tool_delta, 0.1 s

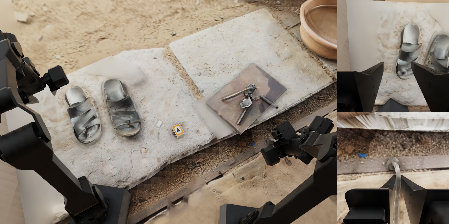R 406 901 284, -5 94 35, 90 -10 42, 7. L -393 714 386, -4 99 9, 87 -1 49, 50. Camera 905, 0 91 42, 100 0 0

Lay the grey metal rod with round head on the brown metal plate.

R506501482500500500493 L500500500500500500499
